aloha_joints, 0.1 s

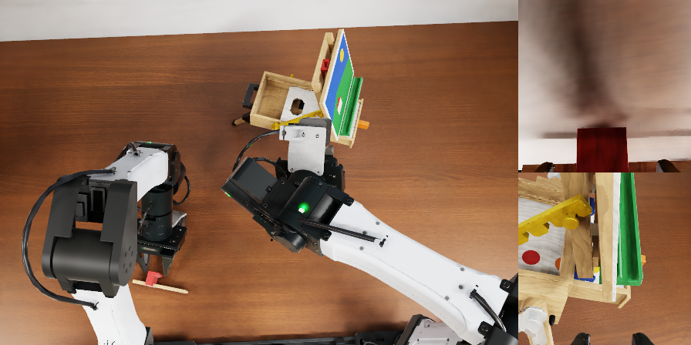R joints 52 90 76 -58 60 49, 314 -89 247, 77 -42 -47, -29 -90 32, 19. L joints -9 116 64 -78 -3 3, 174 229 28, -63 15 -76, -24 -97 0, 41. Camera 27 32 896, 37 -2 -93, -5 -100 0
[-0.158, 2.021, 1.111, -1.363, -0.059, 0.050, 0.43, 0.910, 1.570, 1.327, -1.017, 1.048, 0.848, 0.20]

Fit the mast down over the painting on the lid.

[-0.149, 2.009, 1.097, -1.355, -0.058, 0.035, 0.45, 0.910, 1.570, 1.327, -1.017, 1.048, 0.848, 0.19]
